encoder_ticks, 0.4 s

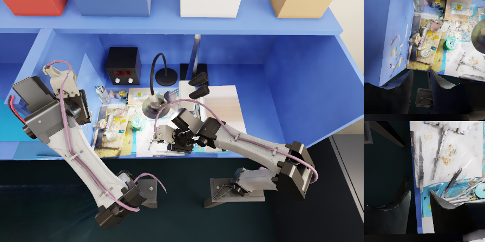R joints 55 75 54 -39 -14 -31, 153 25 107, 8 53 -84, 100 -4 7, 34. L joints 41 62 87 -74 21 23, 200 342 296, 69 13 -72, 18 -98 0, 30. Camera -117 33 852, 46 -3 -89, -2 -100 2
2668,2902,2664,1601,1889,1698,34,2512,2759,3034,1204,2282,2311,30

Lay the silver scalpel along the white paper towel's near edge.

2672,2896,2669,1599,1891,1700,34,2512,2759,3034,1204,2282,2311,30
